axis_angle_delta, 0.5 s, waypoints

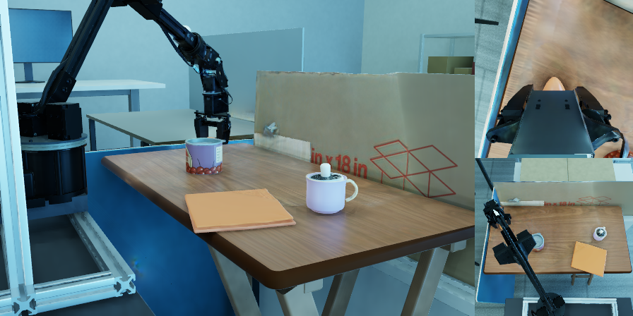R 362 210 28, 3 2 -100, 33 -94 -1, 51. Camera -118 -702 197, 50 84 -20, 86 -51 0

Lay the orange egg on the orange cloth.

position: -0.1 0.0 0.2; rotation: -0.28 0.96 0.02 0.2; gripper: 2.0
